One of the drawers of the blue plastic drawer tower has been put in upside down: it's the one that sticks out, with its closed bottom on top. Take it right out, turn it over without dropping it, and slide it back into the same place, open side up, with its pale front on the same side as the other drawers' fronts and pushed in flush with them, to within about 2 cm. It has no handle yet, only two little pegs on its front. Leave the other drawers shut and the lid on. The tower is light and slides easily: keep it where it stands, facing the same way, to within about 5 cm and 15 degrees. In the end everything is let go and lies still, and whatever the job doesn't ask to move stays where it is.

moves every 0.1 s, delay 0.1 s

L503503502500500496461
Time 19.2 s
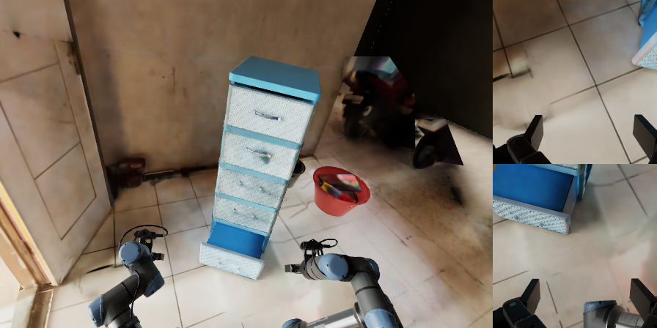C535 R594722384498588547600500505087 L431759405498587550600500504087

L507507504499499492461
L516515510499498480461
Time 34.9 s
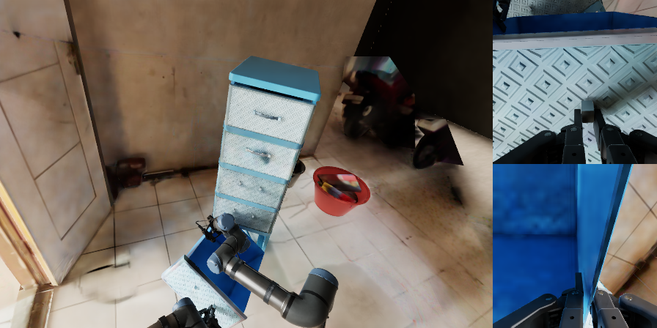C535 R500773469485582555418459540006 L512792370520540590580547462014

R491567514496493476493 L525539518496493476490
R492563513497493479493 L524535518497492479490
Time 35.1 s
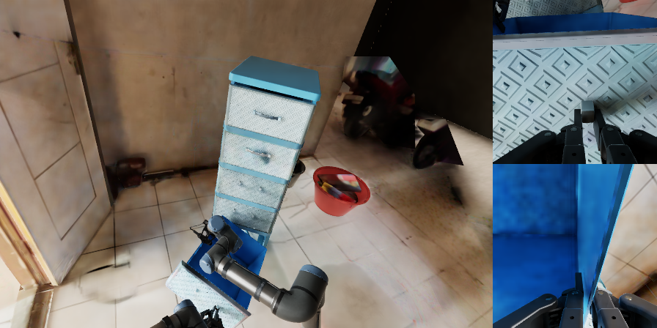C535 R498784472496585553411473538006 L517799373523538590587533464014

R492558511497493481493 L523532518497493481490
R493549509497493484493 L520527517498493485490
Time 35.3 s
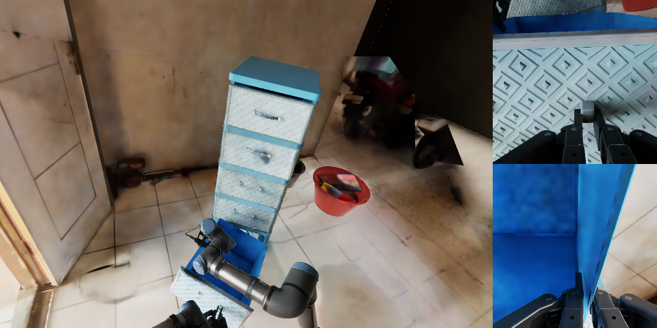C535 R497796474505585552407485534006 L522805376524537590592520467014

R493543508497494486493 L517524516499493486490
R493535506498494488493 L514519514499493489490
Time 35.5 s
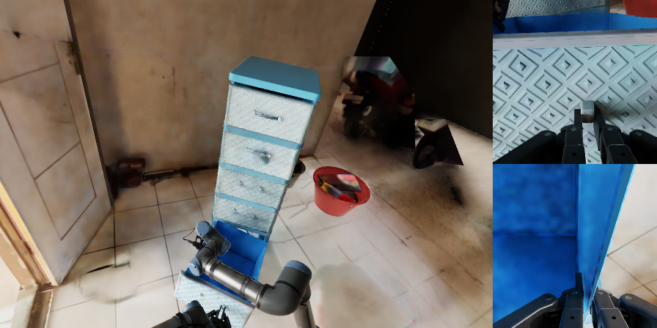C535 R496804476512585551405495530006 L525810379524536590595511471014

R494531505499495490493 L513515513500494490490
R495521502499496493493 L508510509500496494490
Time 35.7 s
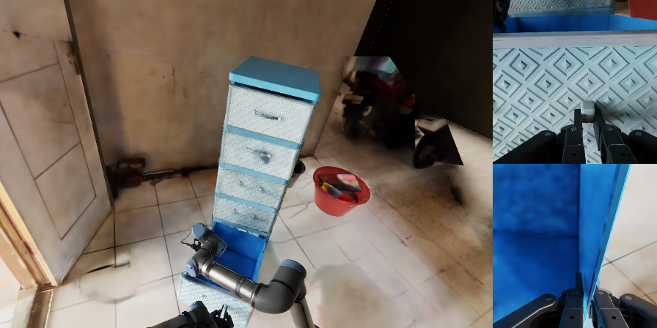C535 R495810477516585551404502527006 L528814381523534591597504474014

R496514501499498496493 L506506507500497496490
R498506500 L502501504
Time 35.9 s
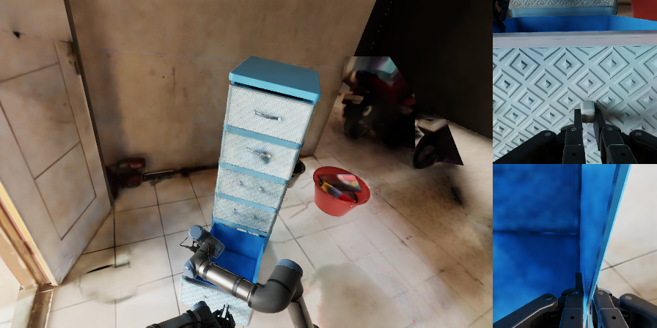C535 R494814478519584551403506525006 L529816383522534592597500476014

R499504499 L501500502
L499499501
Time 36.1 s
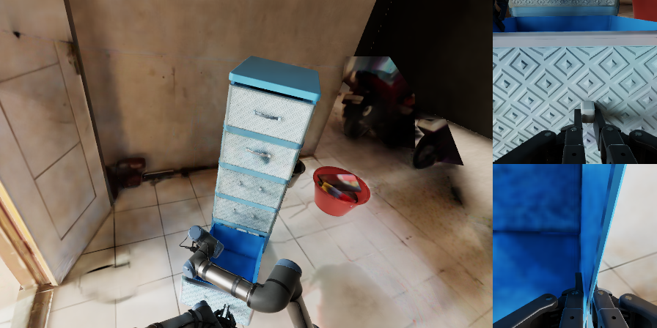C535 R494815478519584551403507525006 L530816383522534591597499477014

L499499501
L499499502
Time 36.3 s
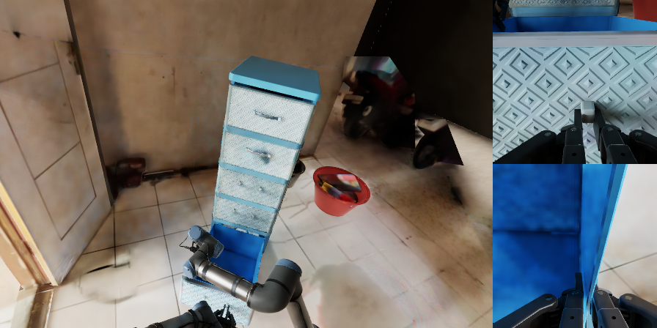C535 R494815478519584551403507525006 L530816383522534592597499477014

L499499502
L499499502
L499499501
R501500502 L500499504
R502500504500499501493 L502500506
R504500510 L503501511
R505501513 L504502514501499500490
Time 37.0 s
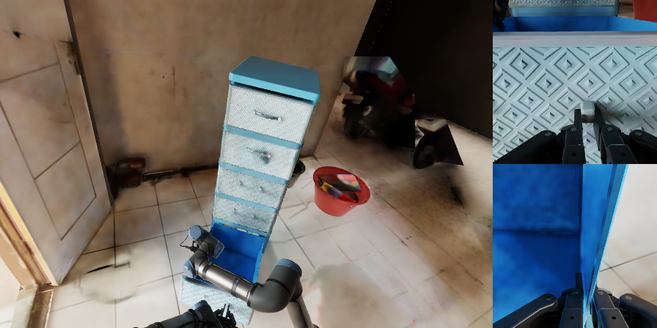C535 R494815479518584551403506524006 L530817384522534592597499477014

R505500516501500500493 L504503517
R504502515 L505504517502499500490
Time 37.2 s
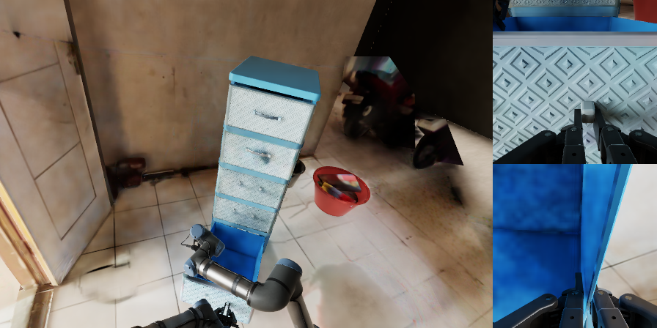C535 R495815481518584551403506524006 L531817387521534592597499477014

R504502512502500499493 L504505514
R503502509 L503506511503500500490
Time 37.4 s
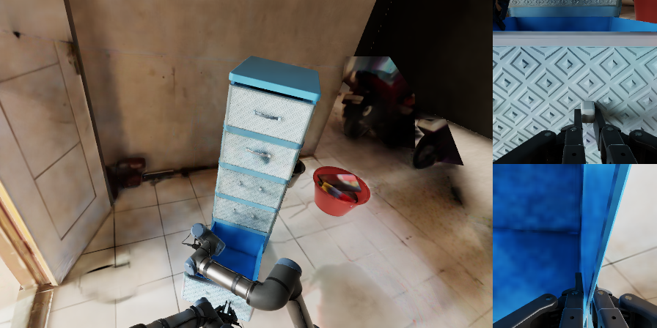C535 R495815484518584552403506524006 L532818389521533592597500478014

R502502506503500499493 L501509507503500499490
R501504505503500499493 L500511506504499499490
